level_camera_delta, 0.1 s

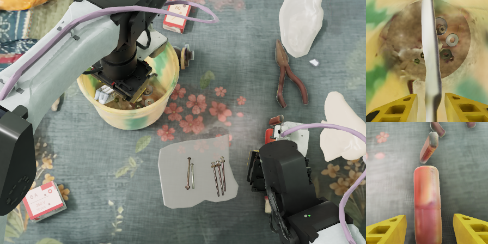R 223 824 242, 9 74 67, 99 -1 -12, 45. L -58 756 349, 0 100 0, 82 0 -58, 25. Camera 850, 6 93 35, 100 -7 0

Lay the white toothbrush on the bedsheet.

R500500500500500500501 L500507499499500500494
